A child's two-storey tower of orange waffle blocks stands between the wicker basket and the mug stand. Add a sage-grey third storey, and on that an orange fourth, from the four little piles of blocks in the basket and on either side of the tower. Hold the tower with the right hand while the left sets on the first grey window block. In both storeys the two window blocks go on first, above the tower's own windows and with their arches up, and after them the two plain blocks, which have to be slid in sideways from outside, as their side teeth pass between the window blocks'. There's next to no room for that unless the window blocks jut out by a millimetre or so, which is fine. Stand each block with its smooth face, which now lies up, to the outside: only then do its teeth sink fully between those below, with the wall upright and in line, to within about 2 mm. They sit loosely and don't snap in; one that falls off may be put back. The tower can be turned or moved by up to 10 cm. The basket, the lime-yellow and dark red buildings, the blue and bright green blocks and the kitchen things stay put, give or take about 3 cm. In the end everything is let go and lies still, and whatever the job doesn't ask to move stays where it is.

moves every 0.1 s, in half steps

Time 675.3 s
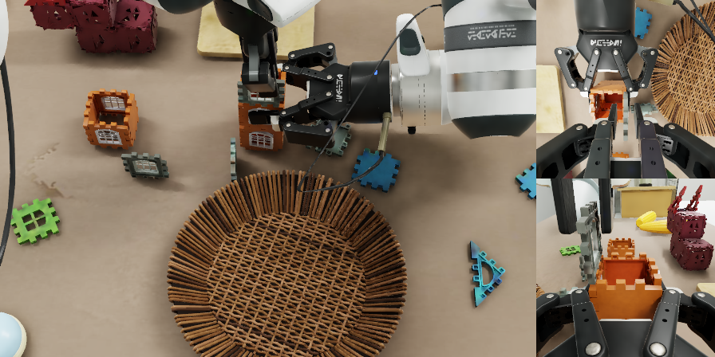C560 R490696398402517506506500600055e588605311 L496682391512599498494499400023e419592297

hold
hold
R497500497500498500496
R494492501502498501488
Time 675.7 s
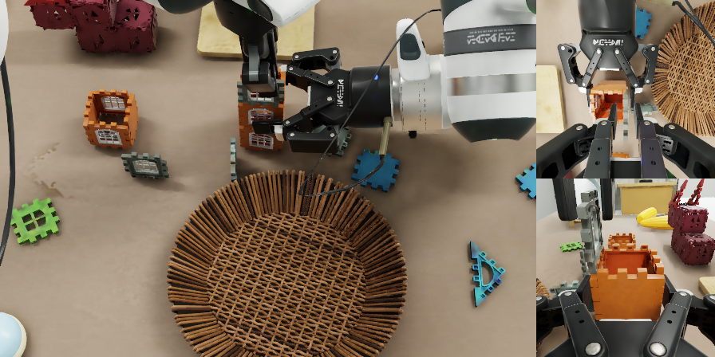C560 R490698397402518506507501600062e588606312 L496682391512599498494499400023e419591297

R493486502503498503489
R493484502
R493484502
R494486501
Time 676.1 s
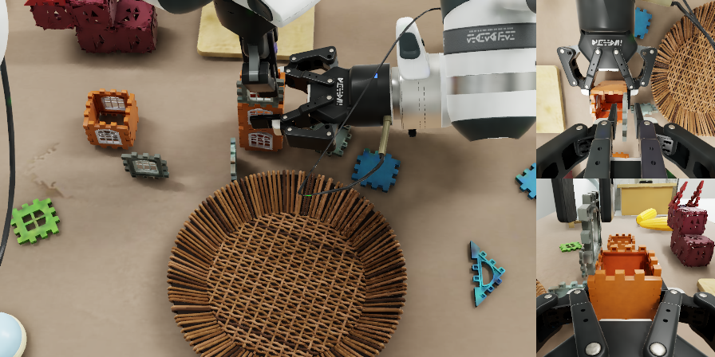C560 R490697398402518506506500600058e588606312 L496682391512599498494499400023e419591297

R496488499
R497492497
R498494496
R500498497
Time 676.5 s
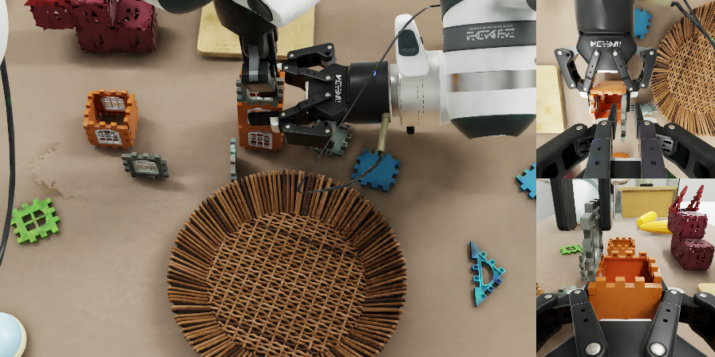C560 R490696398402517506506499600058e588606312 L496682391512599498494499400023e419591297

hold
R501500498498500499508
R501500498498500499508
R501500498498500499508
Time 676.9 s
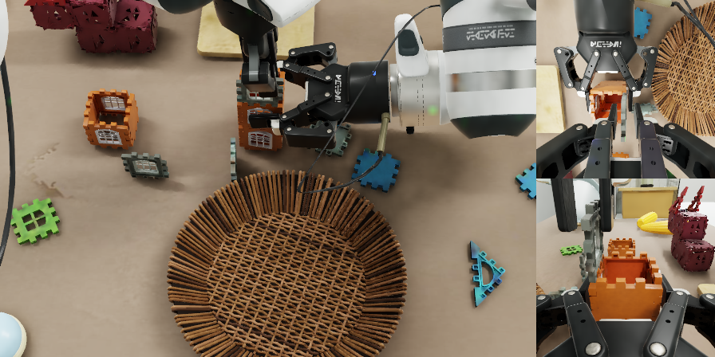C560 R489696398402517506506499600065e588606312 L496682391512599498494499400023e419591297

hold
hold
hold
hold
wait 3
